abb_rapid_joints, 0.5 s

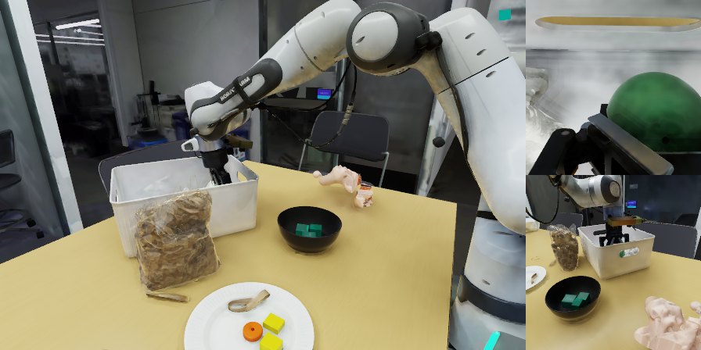R joints -9 33 5 -89 -11 116 -53, 663 -91 71, -14 -13 -98, -80 60 3, 76. Camera 180 581 451, 43 -83 -35, -89 -46 0
MoveAbsJ [-9.4,32.6,4.8,-88.8,-11.1,115.9,-53.5], vmax, fine, tool0;
g_MoveTo 76.3;

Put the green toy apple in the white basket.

MoveAbsJ [-8.7,34.9,3.8,-92.1,-13.1,122.8,-50.9], vmax, fine, tool0;
g_MoveTo 41.6;
